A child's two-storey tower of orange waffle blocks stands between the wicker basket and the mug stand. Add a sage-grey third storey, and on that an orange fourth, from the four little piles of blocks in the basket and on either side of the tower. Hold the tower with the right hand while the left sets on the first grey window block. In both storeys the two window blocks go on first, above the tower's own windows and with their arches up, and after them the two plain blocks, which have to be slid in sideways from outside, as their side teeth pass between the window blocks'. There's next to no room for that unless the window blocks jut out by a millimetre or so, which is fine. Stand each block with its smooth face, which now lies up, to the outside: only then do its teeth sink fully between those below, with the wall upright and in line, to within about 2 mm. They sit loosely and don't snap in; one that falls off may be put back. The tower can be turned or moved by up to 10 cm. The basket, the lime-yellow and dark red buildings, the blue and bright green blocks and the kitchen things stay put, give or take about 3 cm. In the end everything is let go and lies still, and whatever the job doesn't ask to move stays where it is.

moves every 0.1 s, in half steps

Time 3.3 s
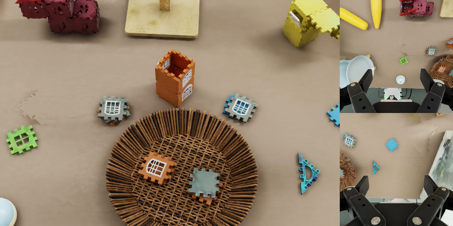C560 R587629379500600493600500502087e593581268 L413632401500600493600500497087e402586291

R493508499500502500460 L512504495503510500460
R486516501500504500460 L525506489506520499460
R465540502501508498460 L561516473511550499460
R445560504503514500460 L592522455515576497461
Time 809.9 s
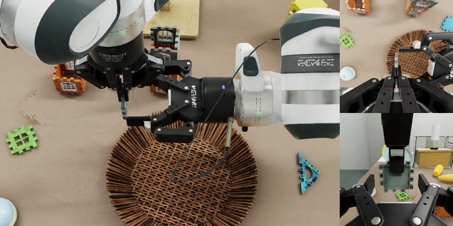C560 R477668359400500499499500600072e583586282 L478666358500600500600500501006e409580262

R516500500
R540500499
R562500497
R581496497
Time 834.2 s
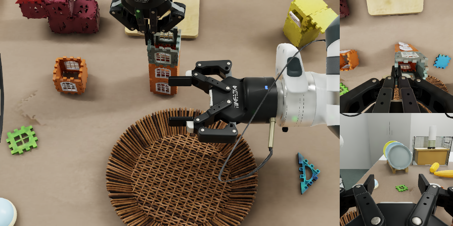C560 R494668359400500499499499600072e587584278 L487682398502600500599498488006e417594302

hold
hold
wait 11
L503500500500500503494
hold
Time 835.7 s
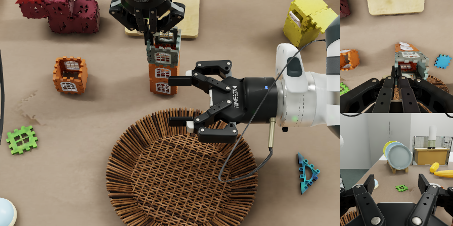C560 R494668359400500499499499600072e587584278 L487682398501600500599499488006e417594302

hold
hold
hold
hold
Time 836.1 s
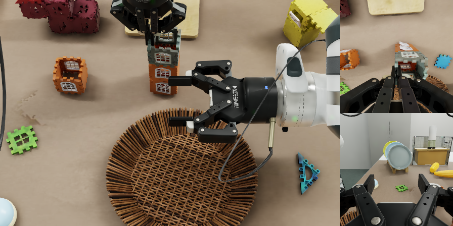C560 R494668359400500499499499600072e587584278 L487682398501600500599499488006e418594302

hold
hold
hold
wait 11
L500500500500500500514
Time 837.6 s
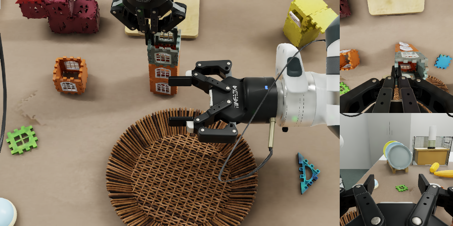C560 R494668359400500499499499600072e587584278 L487682398501600500599499488006e418594302

hold
hold
L500500500500500500492
L500500500500500500489
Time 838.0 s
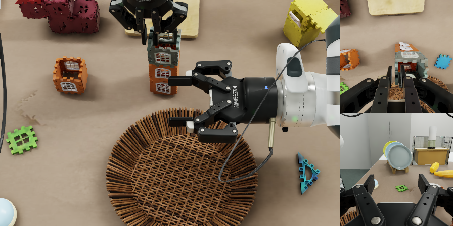C560 R494668359400500499499499600072e587584278 L487682398501600500599499488014e418594302

L500500500500500500490
hold
hold
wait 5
L500500500500500500513
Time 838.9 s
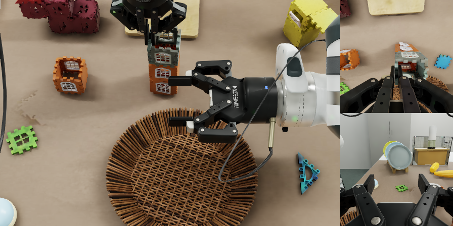C560 R494668359400500499499499600072e587584278 L487682398501600500599499488009e418594302

L500500500500500500513
L500500500500500500512
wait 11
L500496500
L500492500
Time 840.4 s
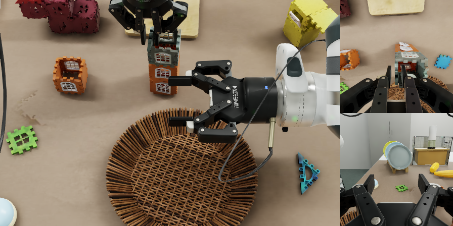C560 R494668359400500499499499600072e587584278 L487681398501600500599499488022e418594302

L500480500
L500472500
L501458498
L503450497
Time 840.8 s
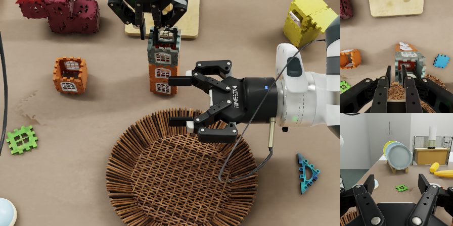C560 R494668359400500499499499600072e587584278 L487678399500600500599499489022e418594302

L501450496
L499454494
L501466493500500500540
L505478491500500500540
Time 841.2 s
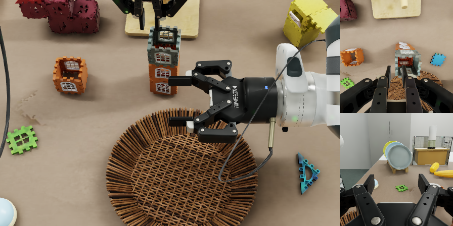C560 R494668359400500499499499600072e587584278 L487672399500600500599500489030e418594302

L513488490500500500540
L519494490500502500540
L525496489500502500530
L528498492500502500517
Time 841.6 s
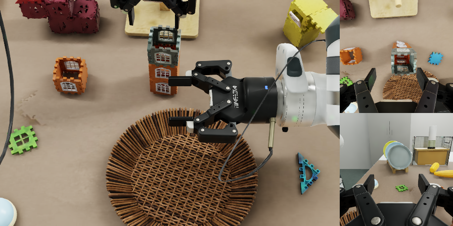C560 R494668359400500499499499600072e587584278 L490671398500600500599500488078e419594301

L527498496
L524500499
L517502501
L512502502
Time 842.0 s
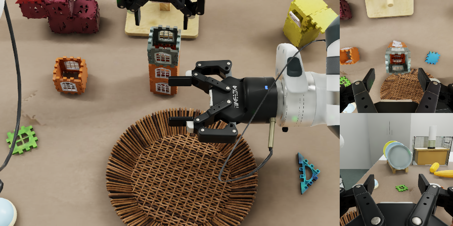C560 R494668359400500499499499600072e587584278 L493671397500600500599500488080e420595302

L507502501
L504500501
hold
hold
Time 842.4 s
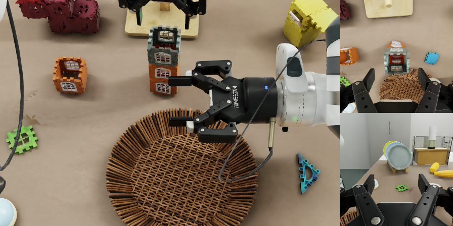C560 R494668359400500499499499600072e587584278 L493671398500600500599500488080e420595303

hold
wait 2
L500506500
L500512500
L500530500
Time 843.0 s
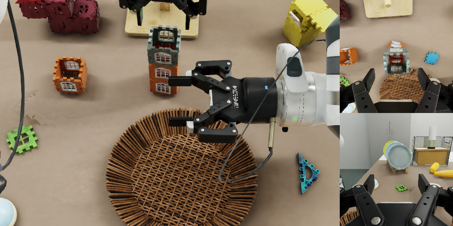C560 R494668359400500499499499600072e587584278 L493672398500600500599500488080e420595303

L500544500
L501556498
L502558501
L502550501
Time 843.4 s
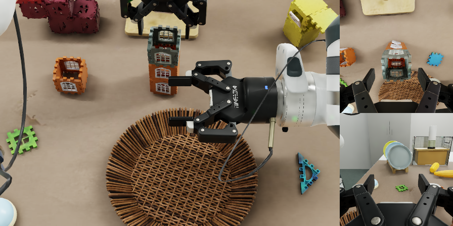C560 R494668359400500499499499600072e587584278 L493678397499600498599501488080e421597304

L499542502
L499534502
L497528503
L497524503
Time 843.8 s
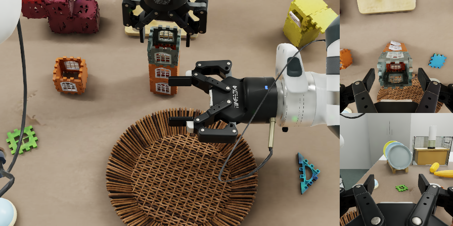C560 R494668359400500499499499600072e587584278 L494683397499600498599501487080e421597305

L496522505
L496524505
L496524505
L495522503
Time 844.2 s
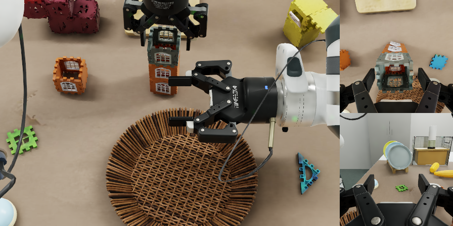C560 R494668359400500499499499600072e587584278 L494685397499600498599501487080e421597306

L493518505
L493514505
L493510505
L495508506
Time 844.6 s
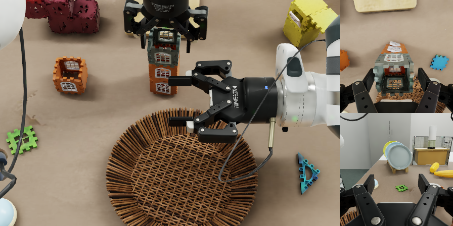C560 R494668359400500499499499600072e587584278 L494687397499600498599501487080e421598306

L495506506
L495506506
L492504504
L493502499
